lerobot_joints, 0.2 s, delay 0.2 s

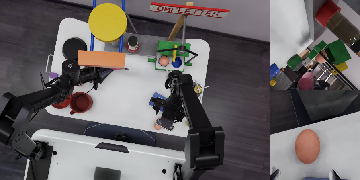R joints 16 118 72 -74 -16 -153, 217 -196 73, -55 15 -82, 27 96 -1, 57. L joints -19 114 42 42 36 -110, 382 57 103, 45 -79 -41, 71 5 70, 15. Camera 262 -67 999, 5 1 -100, 16 -99 0
{"right_j1.pos": 15.8, "right_j2.pos": 118.1, "right_j3.pos": 71.8, "right_j4.pos": -73.8, "right_j5.pos": -16.3, "right_j6.pos": -153.2, "right_grip.pos": 65, "left_j1.pos": -19.3, "left_j2.pos": 113.6, "left_j3.pos": 42.4, "left_j4.pos": 42.5, "left_j5.pos": 36.0, "left_j6.pos": -109.7, "left_grip.pos": 17}

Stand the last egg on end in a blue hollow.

{"right_j1.pos": 16.6, "right_j2.pos": 118.4, "right_j3.pos": 68.0, "right_j4.pos": -69.6, "right_j5.pos": -16.8, "right_j6.pos": -152.4, "right_grip.pos": 65, "left_j1.pos": -19.3, "left_j2.pos": 113.6, "left_j3.pos": 42.4, "left_j4.pos": 42.5, "left_j5.pos": 36.0, "left_j6.pos": -109.7, "left_grip.pos": 0}
